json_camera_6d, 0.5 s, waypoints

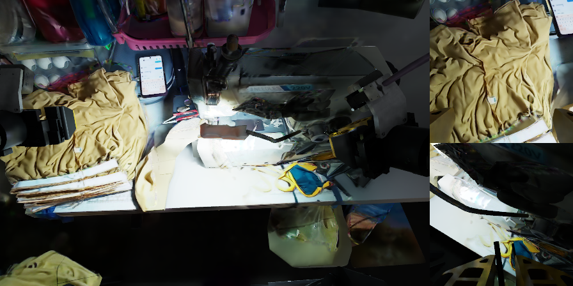R 210 -11 406, -35 -18 92, 85 -47 24, 14. L -334 -47 472, -6 -27 96, 100 -4 5, 80. Camera 649, 3 -50 -87
{"right": {"position": [0.210, -0.011, 0.406], "rotation": [-0.391, -0.864, -0.318, 0.850, -0.471, 0.237], "gripper": 0.014}, "left": {"position": [-0.334, -0.047, 0.472], "rotation": [-0.020, -0.963, -0.268, 0.998, -0.035, 0.053], "gripper": 0.080}}

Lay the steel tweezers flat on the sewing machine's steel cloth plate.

{"right": {"position": [0.026, -0.045, 0.360], "rotation": [-0.093, -0.972, -0.216, 0.987, -0.118, 0.106], "gripper": 0.010}, "left": {"position": [-0.334, -0.047, 0.472], "rotation": [-0.020, -0.963, -0.269, 0.998, -0.035, 0.052], "gripper": 0.080}}
